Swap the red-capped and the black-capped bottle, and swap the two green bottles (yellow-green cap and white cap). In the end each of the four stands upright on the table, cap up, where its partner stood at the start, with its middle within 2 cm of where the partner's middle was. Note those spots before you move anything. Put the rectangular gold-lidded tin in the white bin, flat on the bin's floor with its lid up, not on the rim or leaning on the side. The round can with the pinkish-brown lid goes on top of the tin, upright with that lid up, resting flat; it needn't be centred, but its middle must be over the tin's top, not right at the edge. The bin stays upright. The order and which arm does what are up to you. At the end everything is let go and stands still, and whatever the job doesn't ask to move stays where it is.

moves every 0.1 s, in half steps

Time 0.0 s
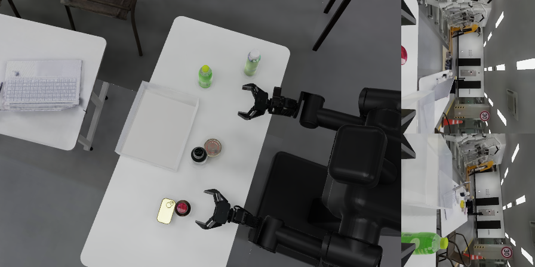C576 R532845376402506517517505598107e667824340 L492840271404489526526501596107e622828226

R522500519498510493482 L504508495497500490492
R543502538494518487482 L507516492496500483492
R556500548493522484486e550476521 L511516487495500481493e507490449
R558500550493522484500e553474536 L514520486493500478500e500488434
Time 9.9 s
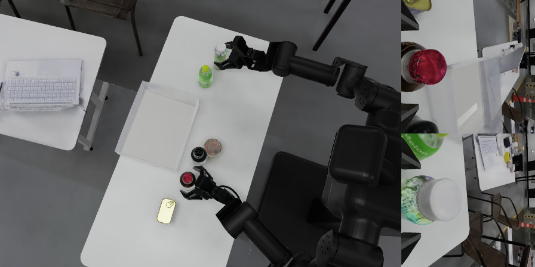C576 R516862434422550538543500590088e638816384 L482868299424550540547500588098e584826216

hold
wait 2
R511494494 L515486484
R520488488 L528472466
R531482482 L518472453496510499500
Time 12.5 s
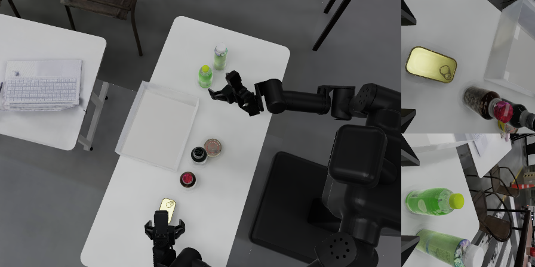C576 R514856400440550562572501569094e633826364 L465861258497583555600502504106e546792201

R495502507503502499500 L492512505496508499500
R495504507501504498500 L494512504496508499500
R494504504 L493510506496508499500
R495502502500504500500e493492519 L494508504498506499500
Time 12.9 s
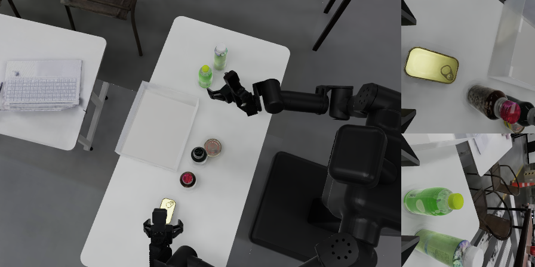C576 R513857401441551563574500568094e631825364 L465864259501585553600500498106e544793205

Re496492520 L496502505
R500498506
hold
hold
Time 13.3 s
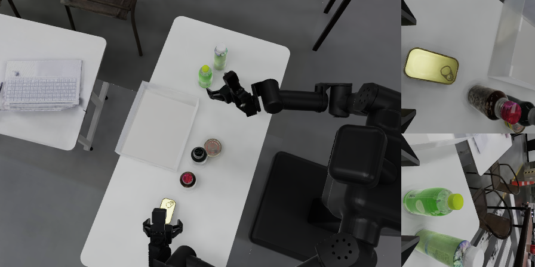C576 R513857401442550564574500567094e630824367 L464864259501585553600500498106e543793207

hold
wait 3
R482516519 L500522506500504500500
R466530538 L501546513
R459534544 L505556521499504497500
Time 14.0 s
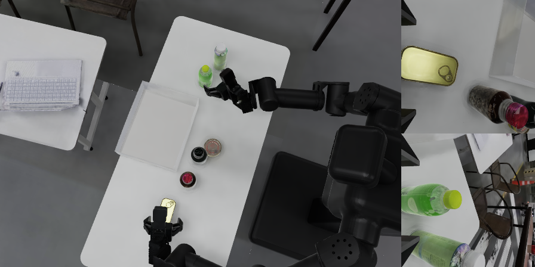C576 R509861407442550564574500567094e626823368 L464870261502585553600501495106e542794212

R455534543 L502554522499506497500
R464526531 L499538519
R472520523e468486516 L501528513
R472520521e470484516 L499524513
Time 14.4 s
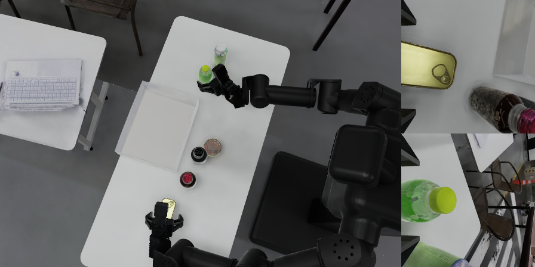C576 R502867413442550564574500567094e619821369 L465878265504585553600500493106e539795223

R485510518502498501460 L501516509500500500460
R494500504500498500460 L499504502500500500460
R499500497500498500460 L497500497499500502460
R499500497500500500460 L500500500500500500460
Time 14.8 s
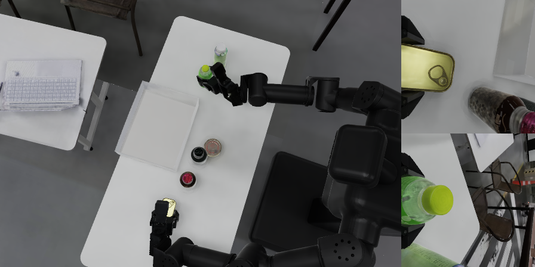C576 R501867415442550564574500567059e617820370 L464879266504585553600500492065e539794227

R498500499500500500460 L501500496500500500460
R498500499500500500460 L501502496500500500460
R499500497500500500460 L500502496500500500460
R499500497500500500460 L500502496500498500460
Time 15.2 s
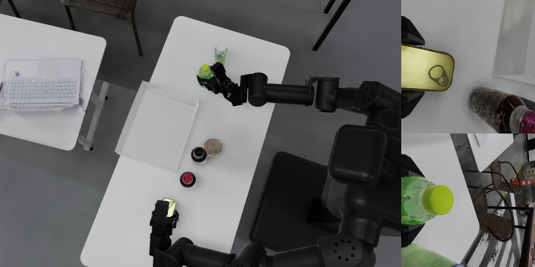C576 R501867415442550564574500567057e617820370 L464879266504585553600501492065e539795227

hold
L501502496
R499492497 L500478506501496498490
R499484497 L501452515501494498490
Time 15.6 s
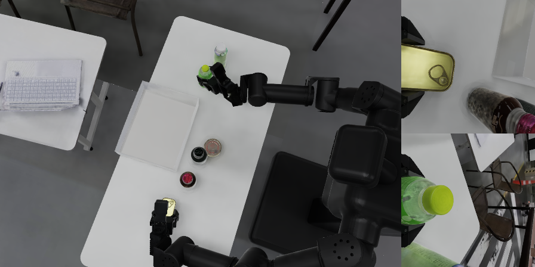C576 R501867415442550564574499567057e617820370 L465878266503585552600499494064e540795223

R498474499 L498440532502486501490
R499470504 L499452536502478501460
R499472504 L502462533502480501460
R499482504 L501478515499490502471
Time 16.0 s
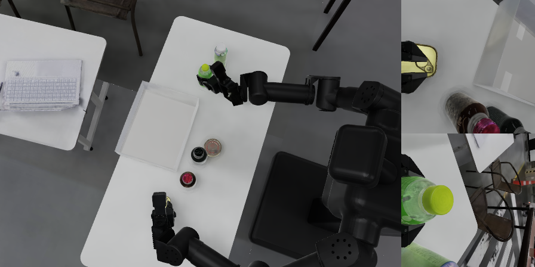C576 R501863414442551564574499567057e617820371 L464868273496585553600500508017e543796213

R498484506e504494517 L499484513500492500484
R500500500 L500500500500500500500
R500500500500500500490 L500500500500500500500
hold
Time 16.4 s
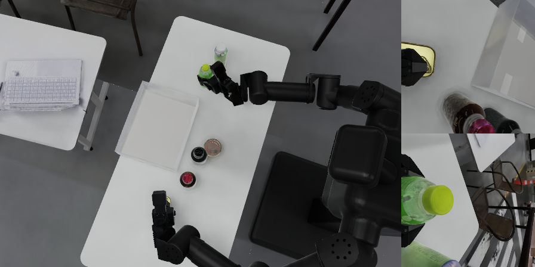C576 R502864414443552564574499567057e618819373 L464866274495585552600500510000e543796213

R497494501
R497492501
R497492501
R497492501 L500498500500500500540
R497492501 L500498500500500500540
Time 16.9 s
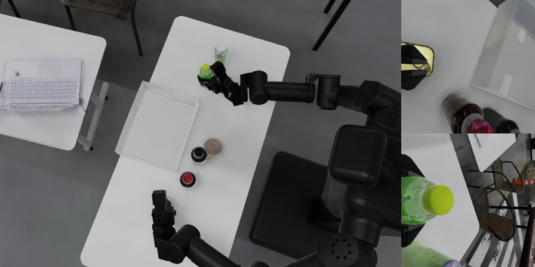C576 R502864414443552564574499567057e618819373 L464866274495585552599500510019e543795212

R497492501 L498482471500504500540
R497496501 L495464442500508500540
L488468437499508502540
L490480455501506503540
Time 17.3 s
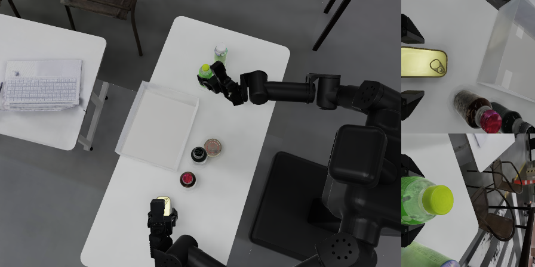C576 R501864414443552564574500567057e618819373 L463861266497585553600500505075e543793207

L493490467500504500526
L493494469500502500512
L495494481
L495504485500502500500
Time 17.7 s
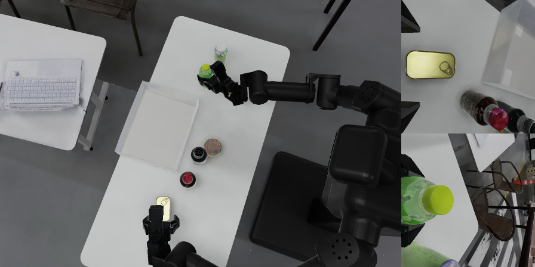C576 R501863414443552564574500567057e618819373 L462860261498585553600500503094e543792206

L495510492
L497514492
L498512495500504500500
L497512492
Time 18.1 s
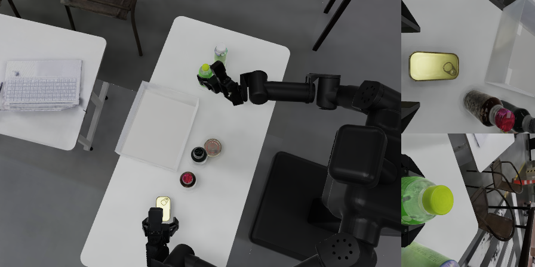C576 R501863414443552564574500567057e618819373 L462862259499584554600500501094e542792208

L496510494
L499506497
hold
hold
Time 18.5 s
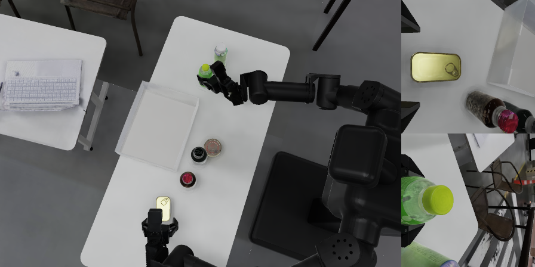C576 R501863414443552564574500567057e618819373 L461863259499584553600500501094e542792210

hold
L501522515
L501542530
L502556539
L501558537498498499500
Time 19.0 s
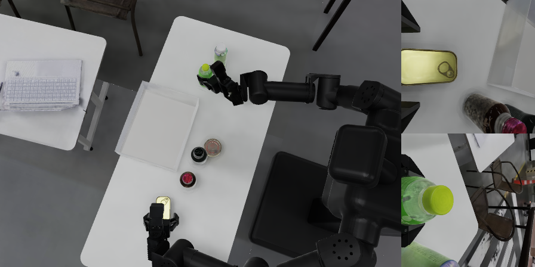C576 R501863414443552564574500567057e618819373 L461872265499585553600500501094e540794217

L500536522
L501522515
L495524513
L499518513500500500460
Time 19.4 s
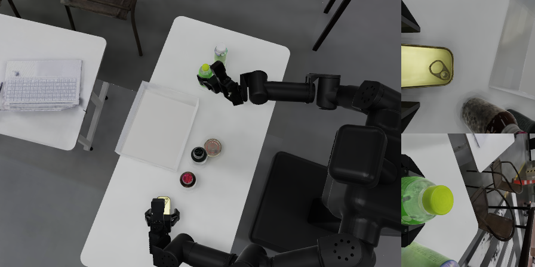C576 R501863414443552564574500567057e618819373 L461878269499585553600500501089e539795226

L499504504500498500460
L497498497500498500460
L500500496500500500460
L500500496500500500460
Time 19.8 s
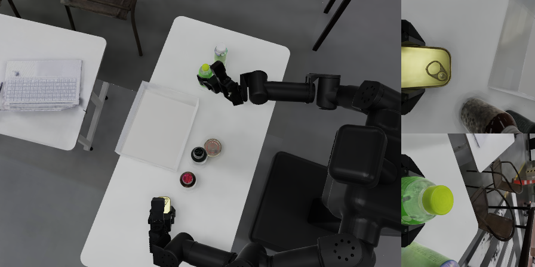C576 R501863414443552564574500567057e618819373 L461878269499585553600500502059e539795227

L499500497500500500460
L501500498500500500460
L501478503500498500490
L500454506500496500490
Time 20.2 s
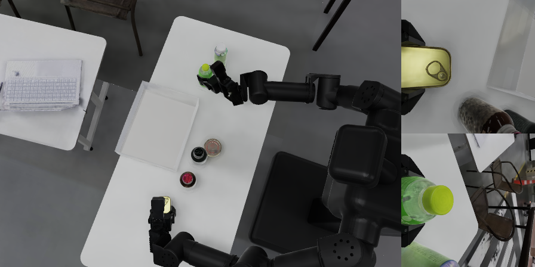C576 R501863414443552564574500567057e618819373 L462877269499585553600500502059e539795224

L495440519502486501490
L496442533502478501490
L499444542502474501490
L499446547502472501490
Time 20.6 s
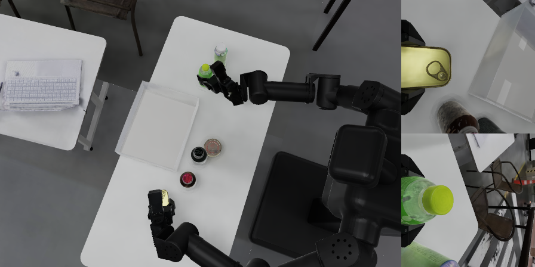C576 R501863414443552564574500567057e618819373 L461866274491585552598499518059e542796215

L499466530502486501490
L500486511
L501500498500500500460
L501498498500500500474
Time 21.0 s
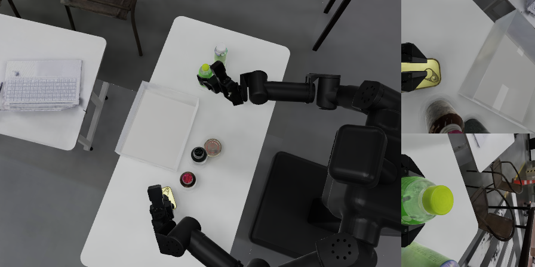C576 R501863414443552564574500567057e618819373 L461862279488585552597500524013e542796215

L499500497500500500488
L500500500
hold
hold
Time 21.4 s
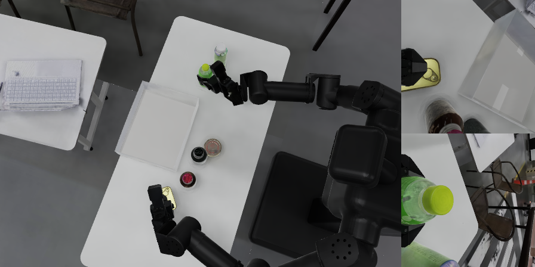C576 R501863414443552564574500567057e618819373 L461862279488585552597500524000e542796214

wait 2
L500500500500500500540
L501498498500500500540
L512496481502496501540
L522496466504492501540
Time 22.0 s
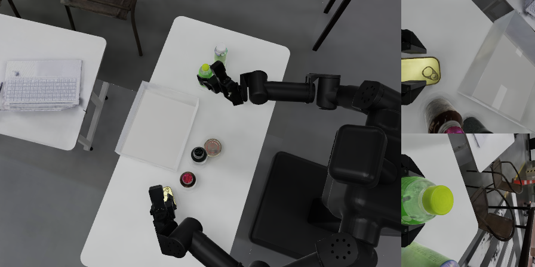C576 R501863414443552564574500567057e618819373 L462861277486584553597500525047e544796212

L518502464502492501540
L516506474502494501540
L515506478502494501525
L516506476502494501512
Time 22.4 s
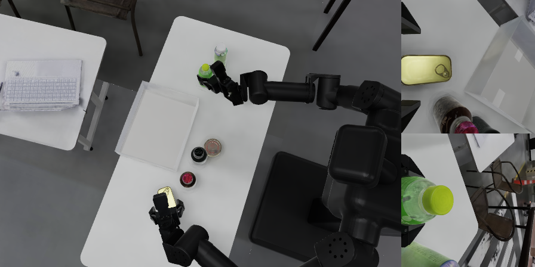C576 R501863414443552564574500567057e618819373 L465862272483583553595501530092e548798205

L512504481
L508504486
L503508493500498500500
L501512496502496501500
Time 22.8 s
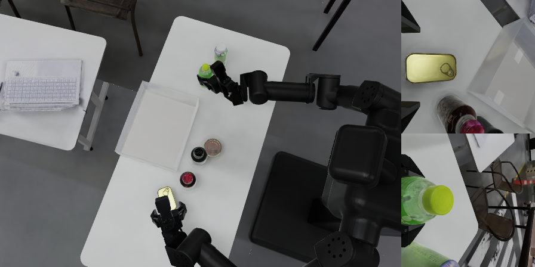C576 R501863414443552564574500567057e618819373 L467863270482583553595501532093e550799203

L503514497
L505516498503496499500
L503512497
L503508497
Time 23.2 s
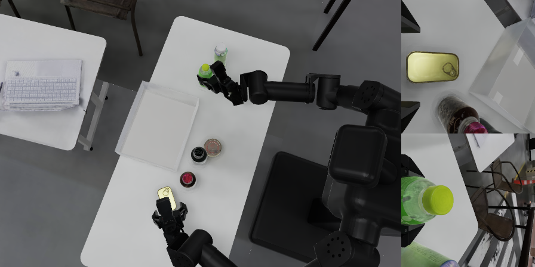C576 R501863414443552564574500567057e618819373 L467865270481582554594500533093e551800203

hold
hold
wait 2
L494520515
L490540526
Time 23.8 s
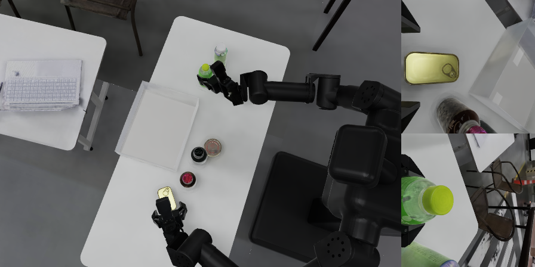C576 R501863414443552564574500567057e618819373 L467868272480582554594500534093e551801205

L495532524
L493524517
L491524518
L494526521
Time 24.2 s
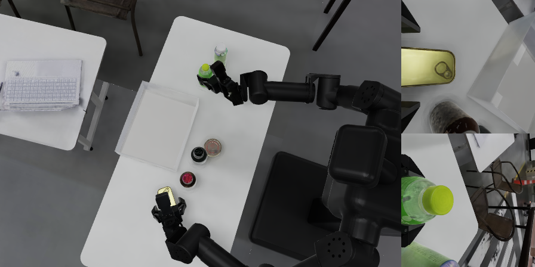C576 R501863414443552564574500567057e618819373 L465874276481582554594500534093e549803210

L494522515
L494516510
L497510507500498500500
L497508507
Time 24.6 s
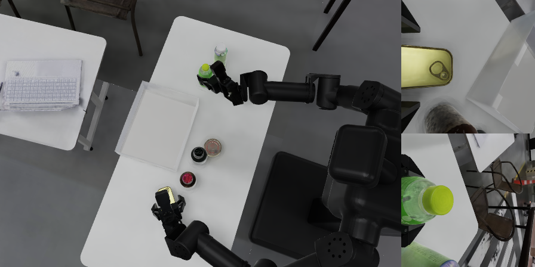C576 R501863414443552564574500567057e618819373 L465877278480582554594500534093e549804214

L497510507
L496512509
L496512509
L497508507
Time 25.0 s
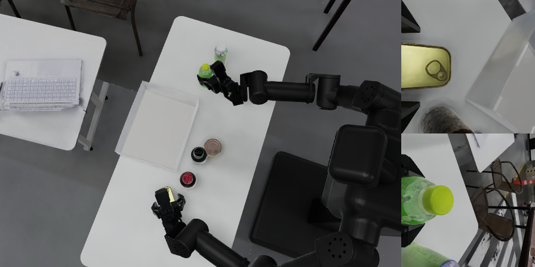C576 R501863414443552564574500567057e618819373 L464880279480582554594500535093e548804216

L497502503499500502460
L497500501499500502460
L500500500500502500460
L501500498498500499460
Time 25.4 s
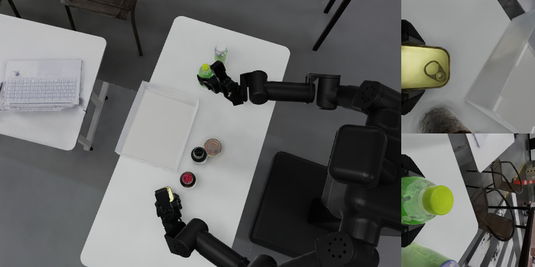C576 R501863414443552564574500567057e618819373 L464880280480582554594500535059e548804217

L501500498498500499460
L500500500500500500460
L500500500500500500460
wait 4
L500496500
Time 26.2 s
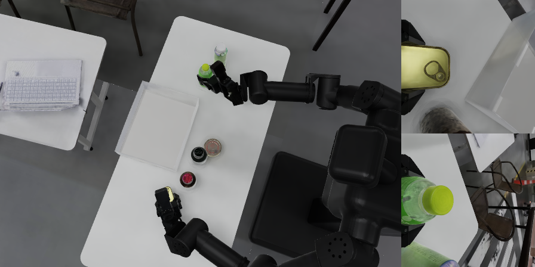C576 R501863414443552564574500567057e618819373 L464880280480582554594500535059e548804217

L500490500
L498484499
L496480499
L496486499
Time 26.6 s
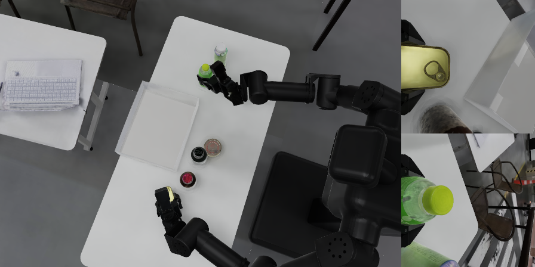C576 R501863414443552564574500567057e618819373 L464878280480582554594500535059e548804216

L496492499
L498494499
L498494499
L496496499
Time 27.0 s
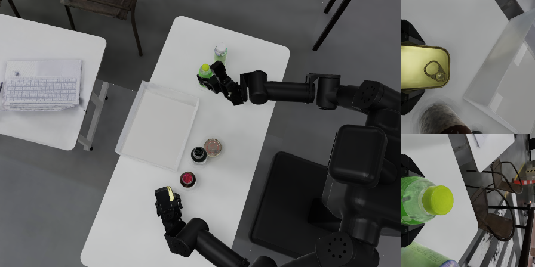C576 R501863414443552564574500567057e618819373 L464877280480582554594500535059e548804216

L496496499
L496496499
L496496500
L496496500
L497494501
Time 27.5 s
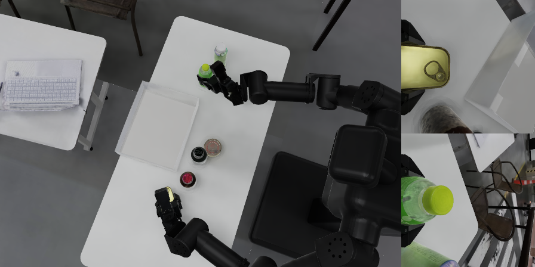C576 R501863414443552564574500567057e618819373 L464878279480582554594500535059e548804215

L497494503
L497494501
L498496499
L497496501
L496496499
L496496499
L496496499
L496496499
L496496499
L498496499
hold
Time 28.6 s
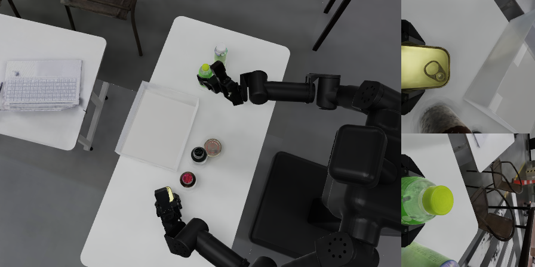C576 R501863414443552564574500567057e618819373 L464877279480582554594500535059e548804215

hold
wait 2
R513494501 L498480506500494500490
R526490499 L496462509500486500490
R543486504 L492444525501480503490
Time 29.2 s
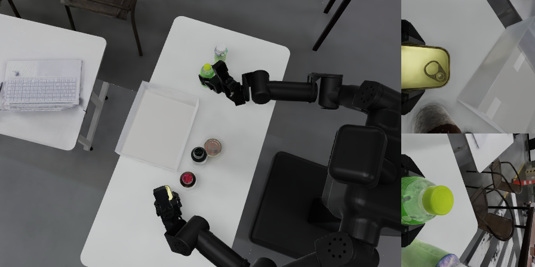C576 R504861413442552563574500567057e621820374 L463872280476582552591500542059e548803215

R552486505 L491440533500476500490
R536490506502498501490 L497456531502486501490
R539492504 L492454538502486501490
R548486504 L490450537500478500490
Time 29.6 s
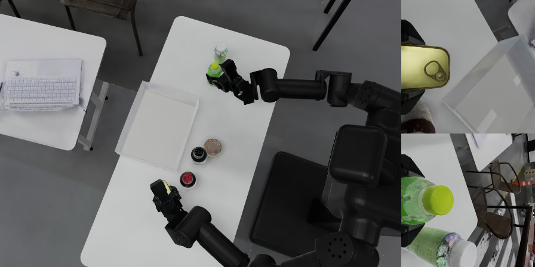C576 R512859414441551563573501568057e630820376 L462863285469583547584500555059e547804218

R538490506 L492452542504486501490
R541494510 L491460544504484501490
R551494513 L489462549500476500490
R544498515 L494464554504486501490
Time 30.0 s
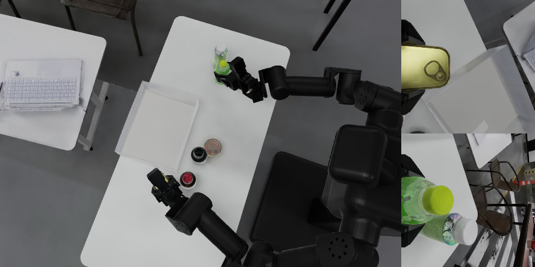C576 R520857415441551563573501568057e638819379 L460855294462582543575500566059e546805228

R541500516503498499490 L493472555504486501490
R549498517 L492484559500476500490
R542500519 L500484560503486499490
R541504516 L499492558503484499490
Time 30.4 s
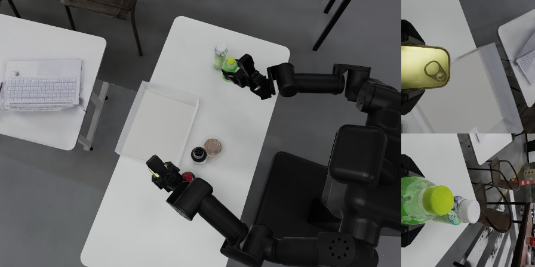C576 R528856418441550563573500569057e646817381 L458852304456582537566501575059e546805241

R548504519500498500490 L493500557500476500490
R540504518 L506500562503486497490e501490552
R542508519 L504510555503484499490e502488546
R548510521 L492518553499476502490
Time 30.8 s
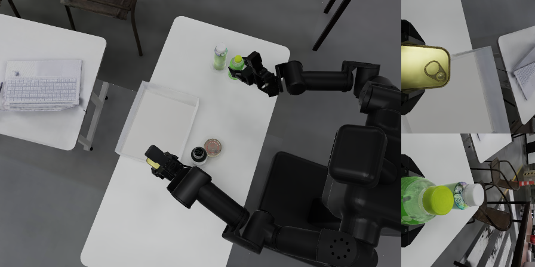C576 R534857421440550562572501569057e652815382 L457852312451582531555502583059e547804251

R540508520500498500490 L508514557503488499490
R540512518 L506520541501488498490
R549514523 L501534535498480499490
R556524526 L510558530498478499490
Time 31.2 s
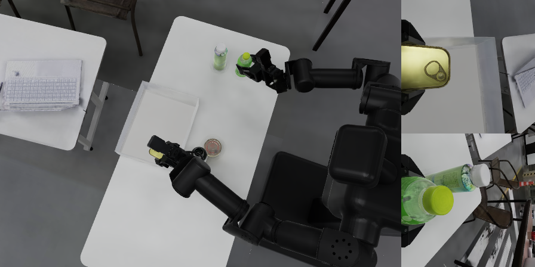C576 R544859425439550561572502570057e661812383 L458859323448582525542499591059e546800257

R547524523 L510560519497480501490
R533518515 L511546511496488500490
R522516511e514500491 L506536507497492501490
R514514508 L502530507499494502490
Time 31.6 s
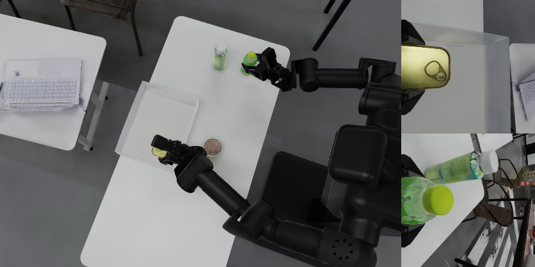C576 R549863428439550561571501570057e665811383 L460868326446582520533499594059e546799259

R514516508 L505534504497496501490
R512512507 L503526503497496501490
R509510505 L501520503
R506508502 L498510499
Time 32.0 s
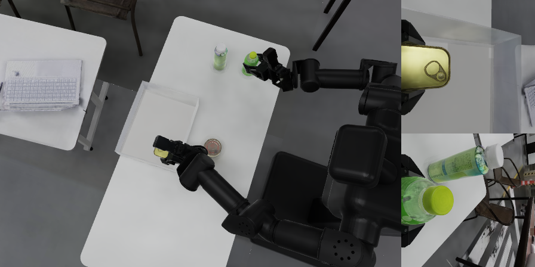C576 R551865429439550562572501570057e666811382 L461873326446582518530499595059e546798260

R506508502 L498506499
R504510500 L499510502
R504512500 L499514502
R504512500 L498514499
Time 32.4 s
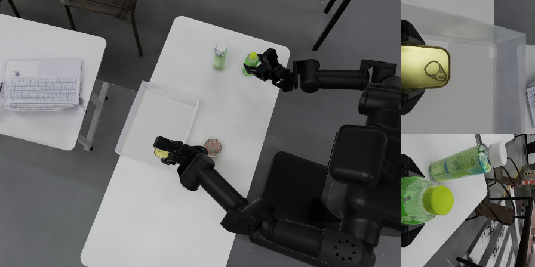C576 R551866429439550562572501570057e666811382 L461876327446582518530499595059e545796261

R504510501 L498510499
R502506501 L500506500
hold
hold
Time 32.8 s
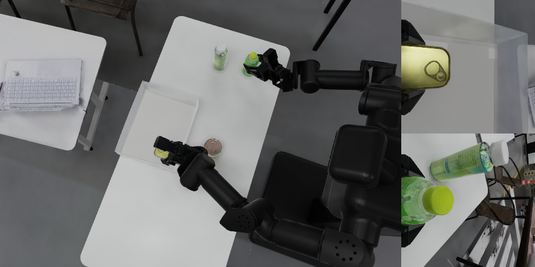C576 R551867429439550562572501570057e666811381 L461877326445582518531500595059e545795262

hold
R501502498502498501538 L499500502500500500514
R503502497502498501538 L502498501500500500512
R514492486499500497533 L510470497499500502510
